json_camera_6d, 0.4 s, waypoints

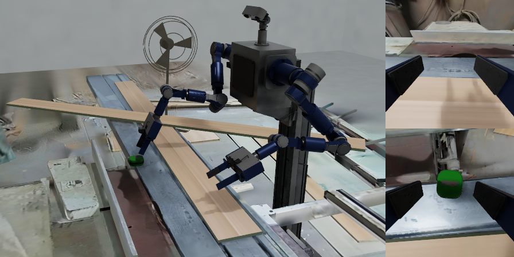R -255 97 2017, -45 87 19, -24 -33 91, 86. L 85 194 1557, -87 47 -15, -34 -34 88, 86. Camera 865, 0 -94 -34
{"right": {"position": [-0.255, 0.097, 2.017], "rotation": [-0.860, -0.368, -0.354, -0.237, -0.327, 0.915], "gripper": 0.086}, "left": {"position": [0.085, 0.194, 1.557], "rotation": [-0.362, -0.813, -0.456, -0.340, -0.340, 0.877], "gripper": 0.086}}

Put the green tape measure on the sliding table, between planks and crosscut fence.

{"right": {"position": [-0.287, 0.142, 2.027], "rotation": [-0.864, -0.368, -0.343, -0.219, -0.339, 0.915], "gripper": 0.086}, "left": {"position": [0.085, 0.194, 1.557], "rotation": [-0.361, -0.813, -0.457, -0.340, -0.341, 0.876], "gripper": 0.086}}
